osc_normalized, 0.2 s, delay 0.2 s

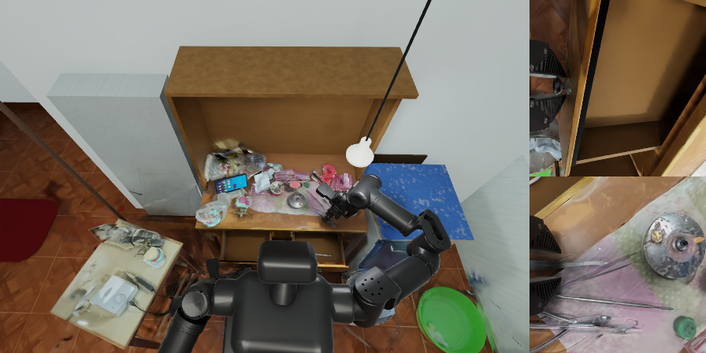R 425 -223 28, 15 17 -97, 76 -65 1, 27. L 189 147 -72, 49 -50 -71, 0 -82 58, 20. Camera -128 31 1230, 54 3 -84, 3 -100 -2

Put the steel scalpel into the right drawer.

[0.003, -0.001, -0.025, 0.000, 0.000, 0.000, 0.48, 0.000, 0.000, 0.000, 0.000, 0.000, 0.000, 0.90]
